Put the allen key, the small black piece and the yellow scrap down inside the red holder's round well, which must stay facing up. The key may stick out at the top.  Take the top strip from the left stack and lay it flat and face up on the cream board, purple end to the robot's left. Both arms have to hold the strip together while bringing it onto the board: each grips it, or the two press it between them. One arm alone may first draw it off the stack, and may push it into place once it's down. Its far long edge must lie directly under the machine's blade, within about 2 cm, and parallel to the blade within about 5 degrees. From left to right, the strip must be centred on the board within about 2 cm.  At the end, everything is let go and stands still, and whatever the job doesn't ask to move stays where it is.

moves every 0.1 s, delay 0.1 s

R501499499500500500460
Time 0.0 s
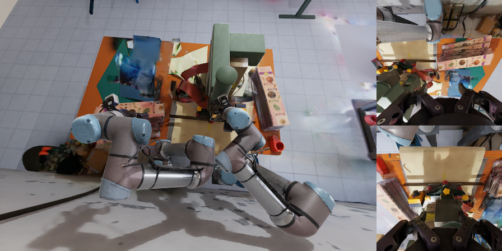C573 R548692333504587548401499510088 L433655315505587549400500510087

R502498498500500500460
R503498497500500500460
R504497496
R504497496500500500460
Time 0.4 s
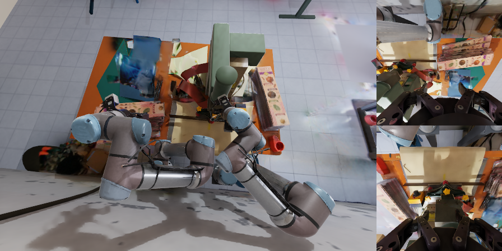C573 R548692333504588548401499510067 L433655315505587549400500510087

R503497496500500500472
R503497497500500500483
R502497497500500500483
R502497497500500500493
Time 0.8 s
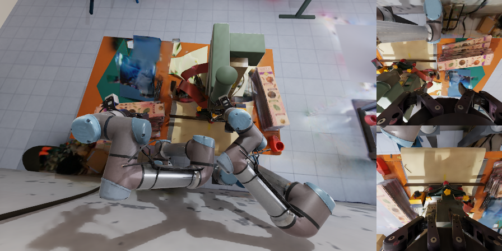C573 R549692332504588548401499510035 L433655315505587549400500510087

R502497497
R502497497
R502497497
R503497497
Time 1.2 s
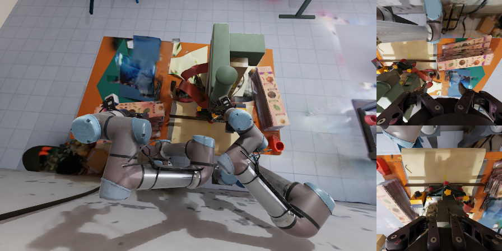C573 R549691331504588548401499510031 L433655315505587549400500510087

R503497497
R503497497
R503497498
R502497498
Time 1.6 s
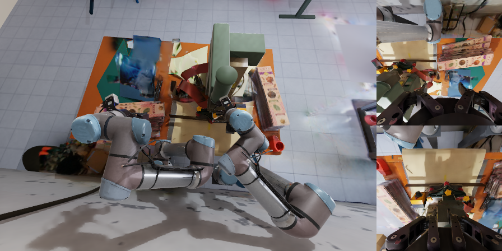C573 R550691331504588548400499510031 L433655315505587549400500510087

R501497499
R501498499
R501498500
hold
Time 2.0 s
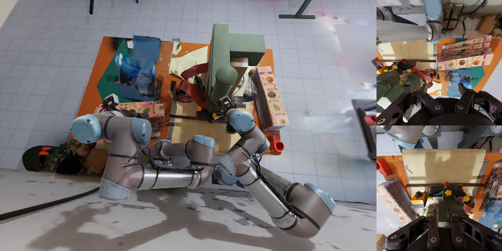C573 R550690330504588548401499510031 L433655315505587549400500510087

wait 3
R506504499498502499500
R521513497493506496500
R543527492485512493500
R566541484476519490500
R586551472467526489500
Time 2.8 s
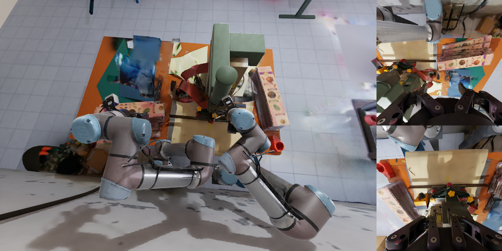C573 R555693329508590543401502515031 L433655315505587549400500510087

R599556458460531490500
R601554445456534493500
R594548437457534497500
R578538437461531500500
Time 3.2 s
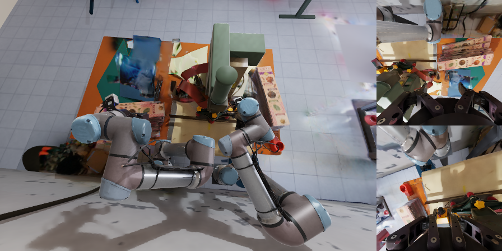C573 R577705321523597511408518534031 L433655315505587549400500510087

R557527448470525502500
R536516464480517502500
R520509478488510501500
R509505488494506501500
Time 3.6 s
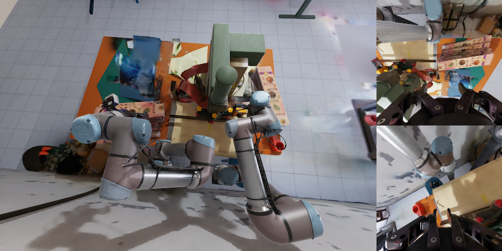C573 R593713308521596480417528548031 L433655315505587549400500510087

R504503494497503500500
R501502498
hold
hold
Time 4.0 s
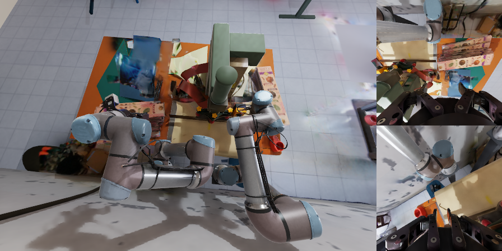C573 R595714305520595476418530549031 L433655315505587549400500510087

hold
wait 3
R501502501
R504510503501503501500
R509522506502508501500
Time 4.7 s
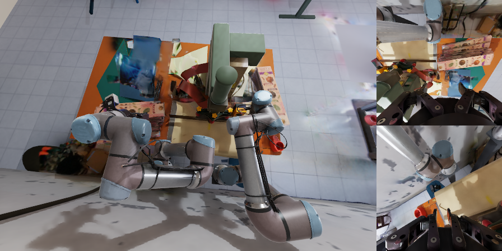C573 R594714306520595475419530550031 L433655315505587549400500510087

R516537509504513502500
R523552511506519502500
R530566511507524503500
R538578507508528503500
